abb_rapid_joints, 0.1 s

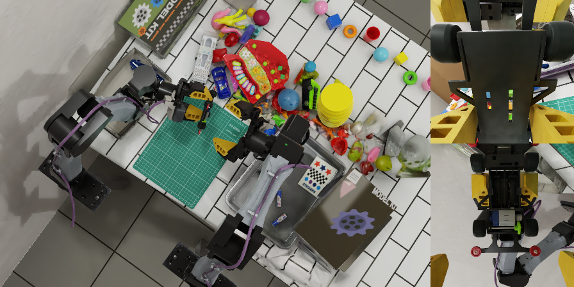R joints 6 117 96 -71 -74 53, 369 -34 210, -10 95 -28, -80 -25 -55, 93. L joints -6 114 43 67 66 37, 387 37 146, 31 -95 -3, -81 -24 -54, 41. Camera 213 -105 1422, 8 5 -100, 60 -80 1
T_ROB_R: MoveAbsJ [5.5,117.1,95.9,-70.8,-73.8,52.7], vmax, fine, tool0;
T_ROB_R: g_MoveTo 93.0;
T_ROB_L: MoveAbsJ [-6.0,114.1,42.8,66.6,66.0,37.0], vmax, fine, tool0;
T_ROB_L: g_MoveTo 40.5;

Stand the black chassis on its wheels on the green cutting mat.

T_ROB_R: MoveAbsJ [5.9,116.5,95.0,-68.9,-73.5,53.9], vmax, fine, tool0;
T_ROB_L: g_MoveTo 0.0;
